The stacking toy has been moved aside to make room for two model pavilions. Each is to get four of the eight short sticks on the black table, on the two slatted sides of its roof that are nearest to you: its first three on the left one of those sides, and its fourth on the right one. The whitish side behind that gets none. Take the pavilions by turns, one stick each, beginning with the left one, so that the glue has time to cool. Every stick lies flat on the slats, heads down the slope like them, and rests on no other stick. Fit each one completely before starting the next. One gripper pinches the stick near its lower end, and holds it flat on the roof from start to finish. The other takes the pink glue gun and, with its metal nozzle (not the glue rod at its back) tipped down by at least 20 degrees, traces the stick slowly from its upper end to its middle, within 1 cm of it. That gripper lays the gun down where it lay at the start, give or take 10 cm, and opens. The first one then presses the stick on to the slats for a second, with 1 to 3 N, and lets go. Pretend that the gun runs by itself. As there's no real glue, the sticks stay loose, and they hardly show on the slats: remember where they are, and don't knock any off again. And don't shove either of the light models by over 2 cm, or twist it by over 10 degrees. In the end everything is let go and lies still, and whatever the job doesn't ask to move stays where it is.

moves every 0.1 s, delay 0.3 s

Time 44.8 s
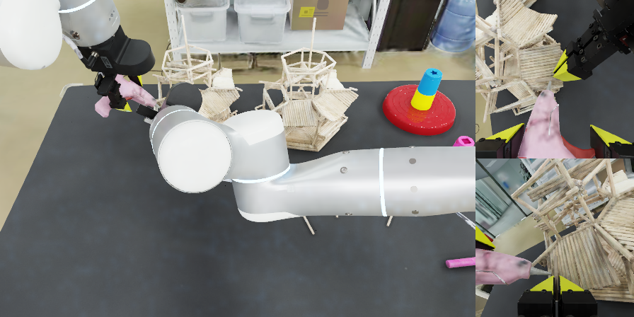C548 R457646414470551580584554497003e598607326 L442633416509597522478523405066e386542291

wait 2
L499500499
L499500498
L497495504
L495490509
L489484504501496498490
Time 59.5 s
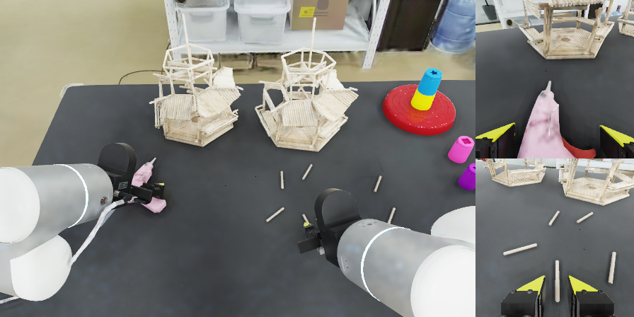C548 R534668356476571567594500533020e669585292 L446670386525571566594500465084e393548300

R501504500
R501504500
R501504501
R500503501500500499495
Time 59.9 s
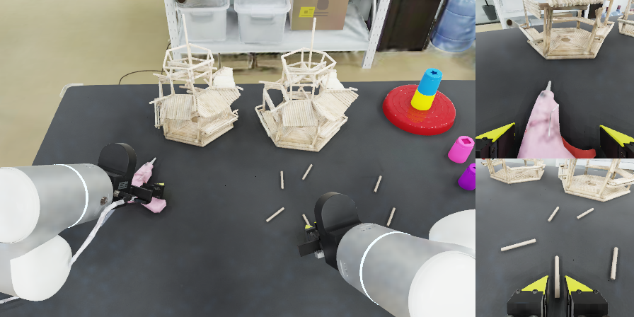C548 R534670355477571567595500533015e669586292 L446670386525571566594500465084e393548300

R501502501500500499495
R501502500500500500495
R501502500500500500495
R501502500499500500495e498496501
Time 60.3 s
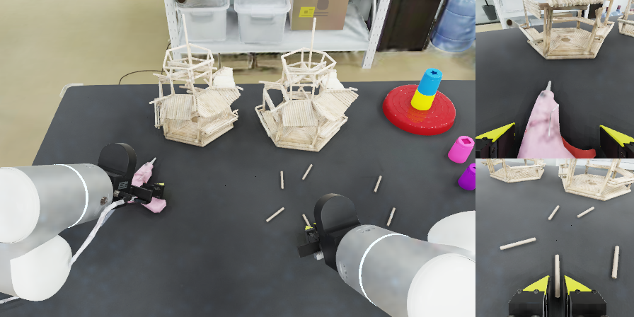C548 R534671355477570567595500533012e669587293 L446670386525571566594500465084e393548300

R501502500499500500495
R502502500
R502502500
R502502500
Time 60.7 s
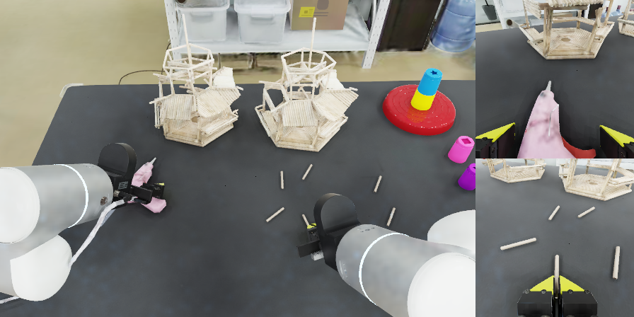C548 R534671356476571567594501533003e669586293 L446670386525571566594500465084e393548300

R501502500500501499508
R502502500
hold
R501502499
hold
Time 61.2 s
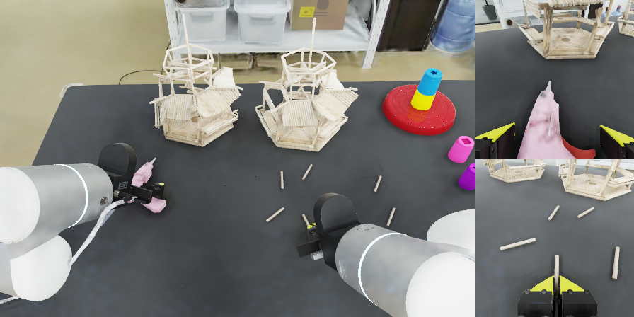C548 R534671356477571567595500533003e668586293 L446670386525571566594500465084e393548300

R501502500
R501502500
R501502500
R501502499
R501502499
R501502499
R501502500
R501502500
R501502500
R501502499
R501502499
R501502499
R501502500
R501502500
R501495502
R500488504
R498475516501502504500
R494464526502503509500
R493460540502506513500
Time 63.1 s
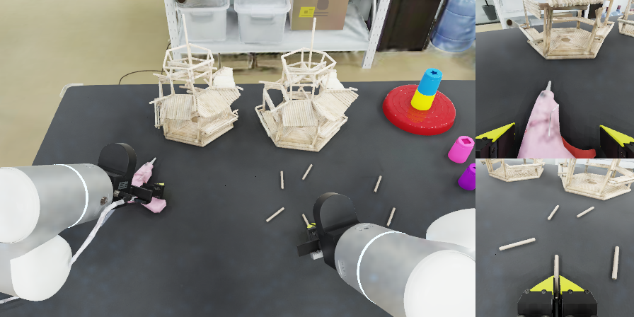C548 R535671356478571566595500532003e668585293 L446670386525571566594500465084e393548300

R493462547502508515500
R493464550502508516500
R492467549501508517500
R492468550501508517500
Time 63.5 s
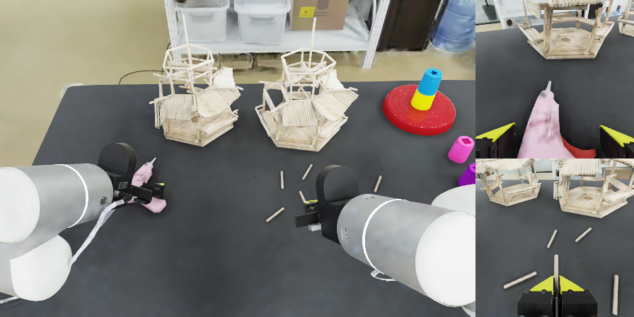C548 R532660365472568567596513527003e668585292 L446670386525571566594500465084e393548300

R492468550502508517500
R493473546502507515500
R495481539501506512500
R496486532501505509500
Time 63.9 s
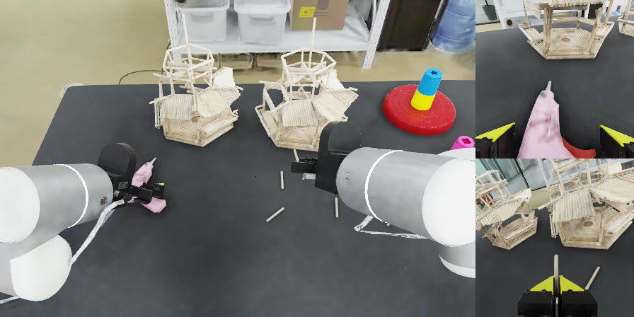C548 R528648383464561571592535516003e667591295 L446670386525571566594500465084e393548300

R497492526501503507500
R497496521501502505500
R499499518500502503500
R499499514500501503500
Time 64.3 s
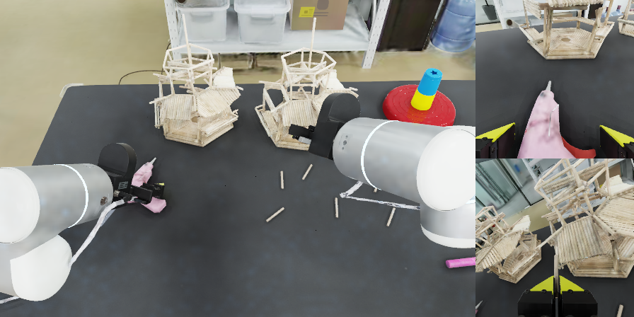C548 R526642397461554574587549510003e665599299 L446670386525571566594500465084e393548300

R499497511
R499496507
R500497506
R499498506
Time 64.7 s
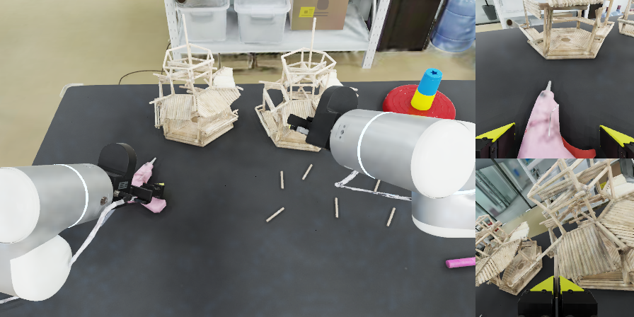C548 R526643403460553575585552508003e663602301 L446670386525571566594500465084e393548300

R499499507501501501500
R499499506
R499499506
R499498505
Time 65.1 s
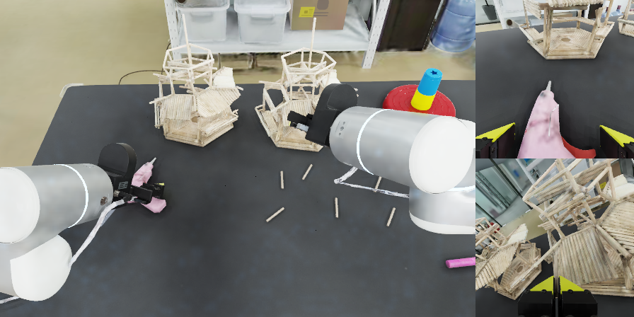C548 R526643405460553575584553508003e662604301 L446670386525571566594500465084e393548300

R499497503
R499496500
R499496500
R499496500
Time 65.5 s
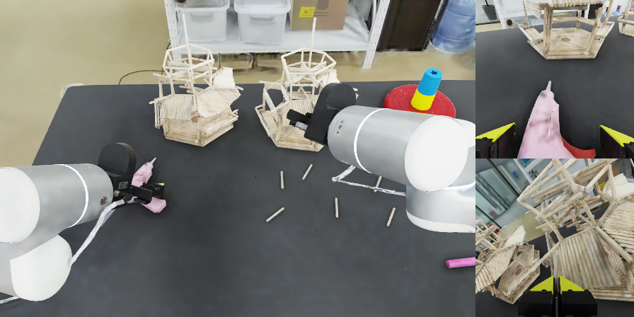C548 R526644407460552575584554507003e661605302 L446670386525571566594500465084e393548300

R499496500
R499497500
R499497500
R500498500
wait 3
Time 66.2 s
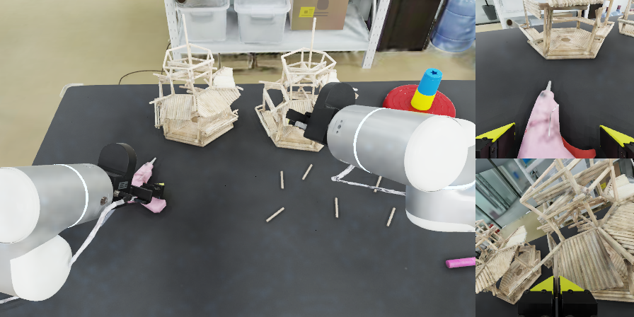C548 R526644407460552575584554507003e661605302 L446670386525571566594500465084e393548300

R501503501 L500500500500500500460
R502506502500501501500 L500500500500500500460
R502507502 L500500500500500500460
R502509502 L500500500500500500460
R501507502 L500500500500500500460
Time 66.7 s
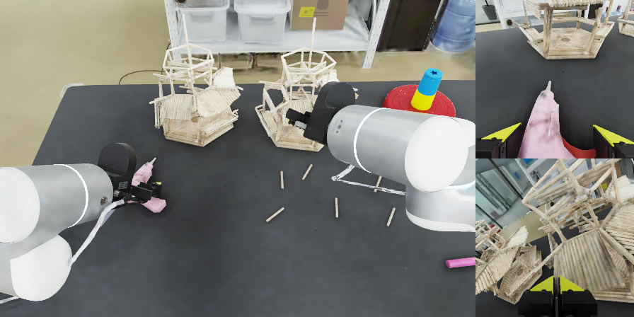C548 R526643407460552576584554508003e661605302 L446670386525571566594500465069e393548300

R501506501 L500500500500500500460
R501504500 L503494500499502501490
R501503500 L505487500499504503490
R500503500 L512475501499509506490
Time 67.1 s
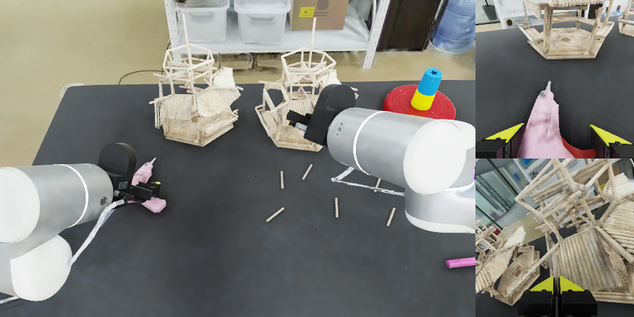C548 R526645408460551576584554507003e661607302 L446670386525571566594500465066e393548300

R500503500 L518465503499512508490
R500503500 L514468506501507504490
R501502500 L517468508502508504490
L520473505499512508490
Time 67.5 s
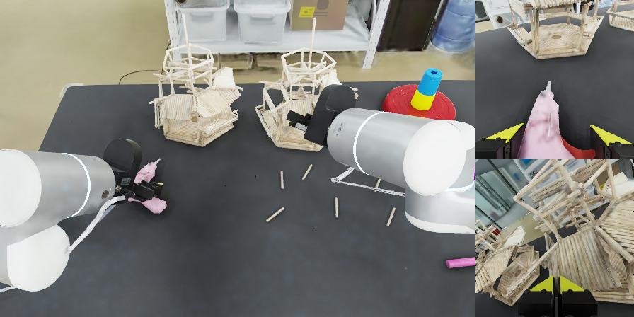C548 R526645408460551576584554507003e661607302 L449667385525575561590505456066e392544296

L519471508500509505490
L524470513501510505490
L527476511499513508490
L523477512501509505490
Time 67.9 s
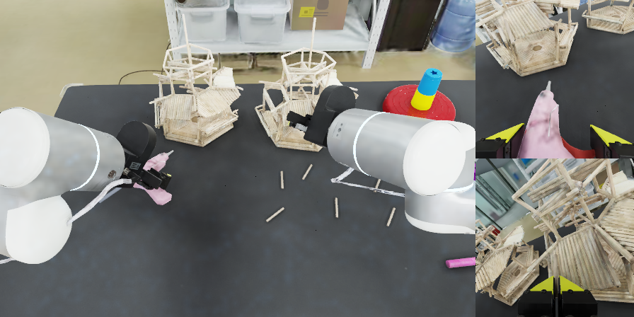C548 R526646408460551576584554507003e661607302 L455658386526579555582512444066e391537289

L525475513501509505490
L527480511498513509490
L524479512500509505490
L527476513501510505490
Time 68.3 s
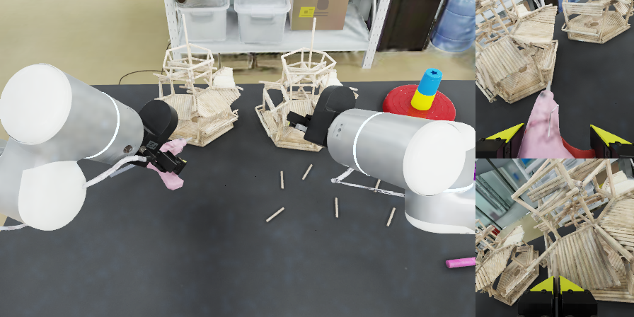C548 R526646408460552576584554507003e661607302 L464651389526583550571518432066e392534286

L528482510498513509490
L525481511500509505490
L529477513501510505490
L528482510498513508490
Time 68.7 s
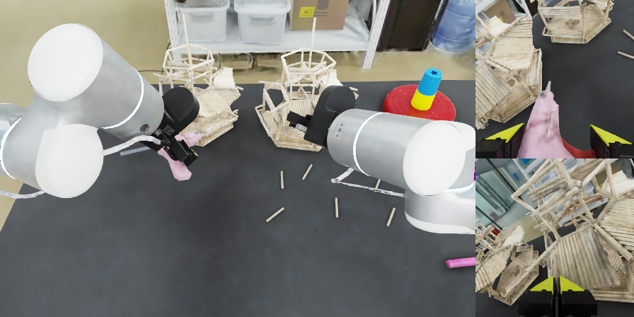C548 R526646408460552576584554507003e661607302 L471647392524587542557522421066e395533286

L525482511500509505490
L528478512501509505490
L528482511498513509490
L525482511499510506490
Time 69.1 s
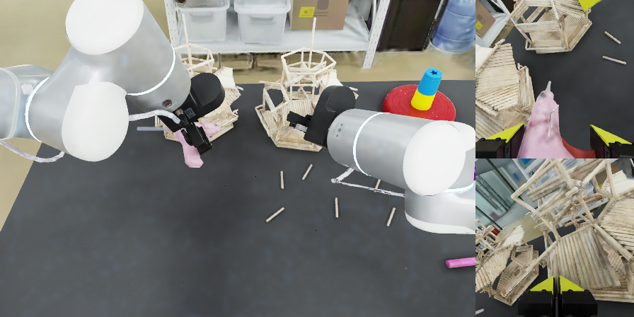C548 R526646408460552576584554507003e661607302 L481641395522590537542525413066e401532288

L529478513501510505490
L529481511499512508490
L525483510500509506490
L529481514500510505490
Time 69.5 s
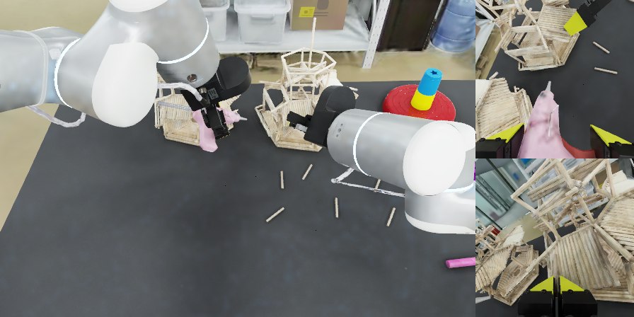C548 R526646408460552576584554507003e661607302 L490635398517593531526526407066e407532290

L525485515499511507490
L522487515500507505490
L520490515500506504490
L515495516500506504490
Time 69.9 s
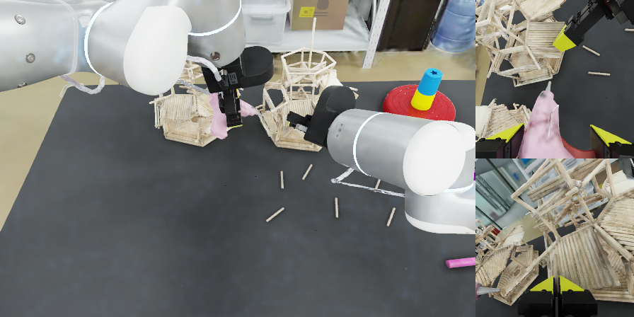C548 R526646408460552576584554507003e661607302 L498631402512596526508525404066e415533293

L513496517500505503490
L511497513500504502490
L509497511500502501490
L506499509500502501490
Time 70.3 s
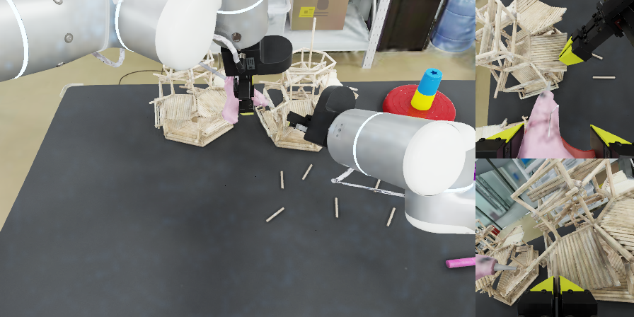C548 R526646408460552576584554507003e661607302 L504628407508597524498525403066e423536297

L505500508
L504500506499501501490
L503500505
L504499507500501501490
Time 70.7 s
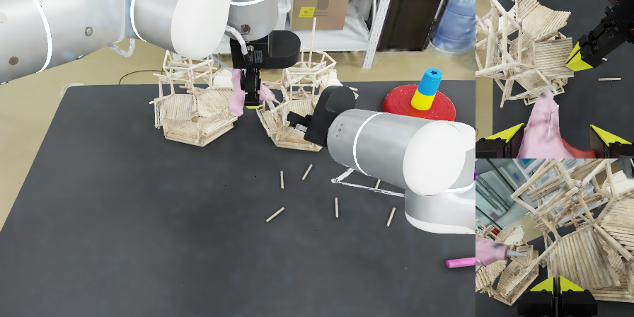C548 R526646408460552576584554507003e661607302 L507628411507597524493524403066e427539300

L503500506
L502500504
Re500505500 L501500502
Re500505500
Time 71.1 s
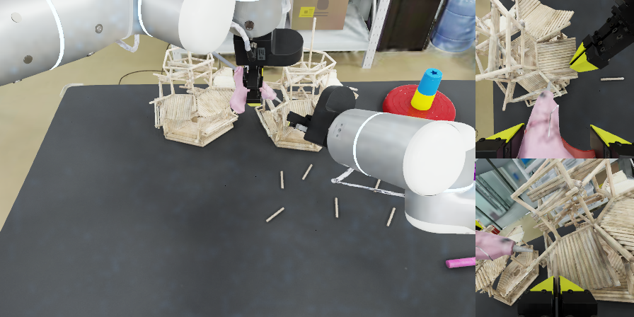C548 R526646408460552576584554507003e661607302 L508628413505597523491523403066e429540301

hold
hold
hold
L502502500
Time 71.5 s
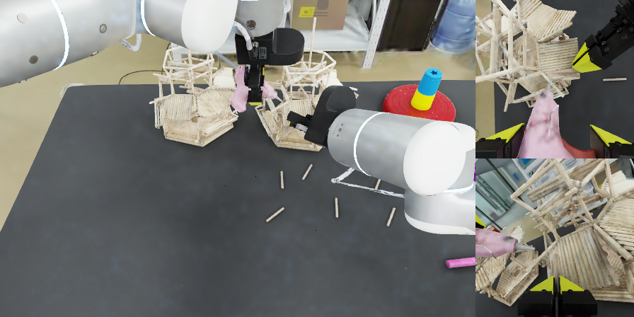C548 R526646408460552576584554507003e661608302 L508628413505597523491524403066e430541302

R500501500 L503505500
L504508499
L505509499
L505508499
L504508499
L502505499
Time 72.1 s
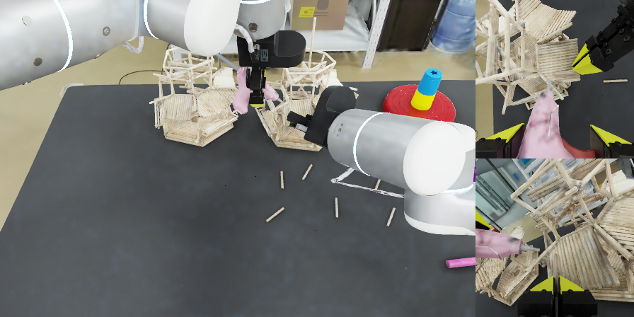C548 R526646408460552576584555507003e661608302 L509630414505597523491523403066e431542302

L501503500
L500502499
L500502497
L500501496
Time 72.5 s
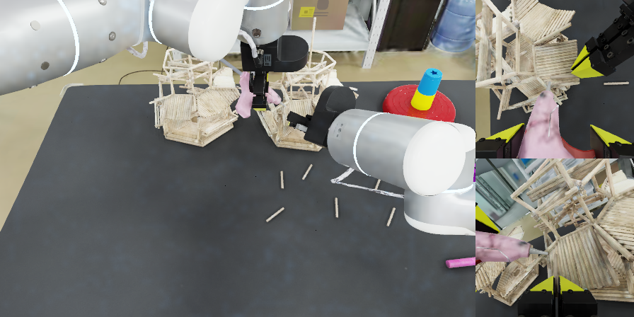C548 R526646408460552576584554507003e661609302 L511632413505597523491523403066e431543303

L499501496
L499499497
L500499497
L500499497
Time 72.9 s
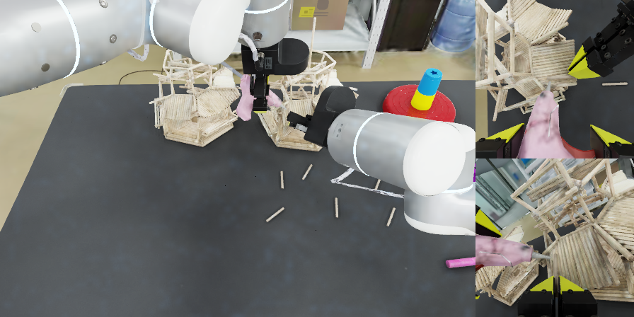C548 R526646408460552576584554507003e661609302 L511633412505597522491523403066e431543303

L500499497
L499499496
L499498496
L499498496
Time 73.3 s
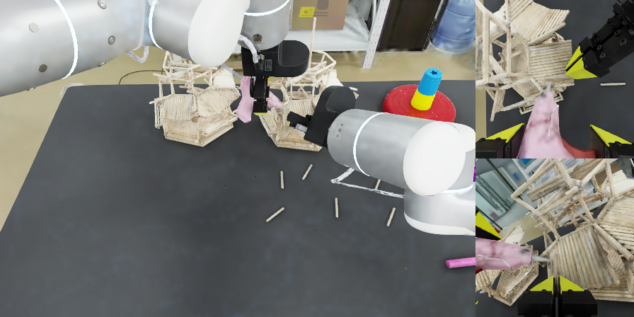C548 R526646408460552576584554507003e661609302 L511634411505597522491523403066e431542303

L499499497
L499499497
L499499497
L499499497
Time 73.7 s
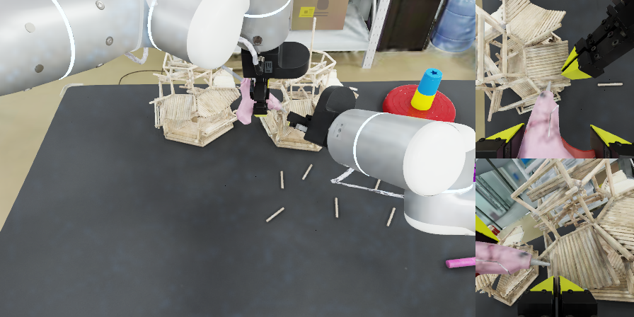C548 R526646408460552576584554507003e661609302 L511633410506597522491523403066e430541302

L499499497
L499500496
L499499496
L499499496
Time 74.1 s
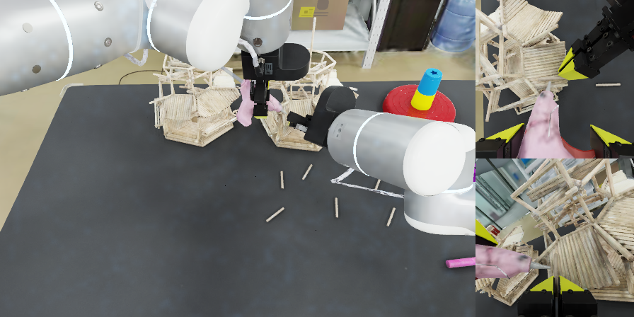C548 R526646408460552576584554507003e661609302 L511634409506597522491523403066e430541301

L499499497
L499499497
L499500497
L499499498
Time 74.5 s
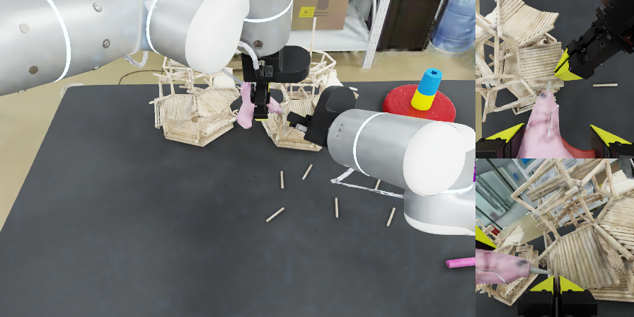C548 R526646408460552576584554507003e661609302 L511634407506597522491523403066e429540301

L498499499
L498499500
hold
hold
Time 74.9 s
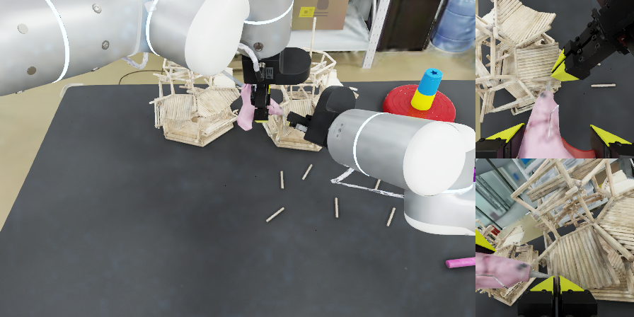C548 R526646408460552576584554507003e661609302 L511634406506597522491523403066e429540301

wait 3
L497494505
L494488509
L486483501501496497490
L480482490502492494490
